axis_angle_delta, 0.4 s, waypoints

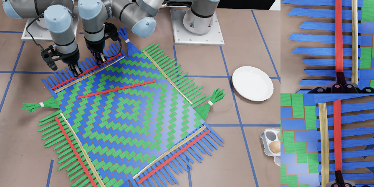R 333 -209 23, 1 0 -100, -82 -57 -1, 0. L 267 -116 22, 0 0 -100, 82 57 -1, 1. Camera 870 14 802, -50 6 -87, 1 100 6

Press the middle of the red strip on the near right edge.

right position: -0.2 0.3 -0.2; rotation: 0.08 -0.90 -0.43 0.7; gripper: 0.0
left position: 0.2 -0.3 0.0; rotation: 0.87 0.47 -0.16 0.4; gripper: 0.0
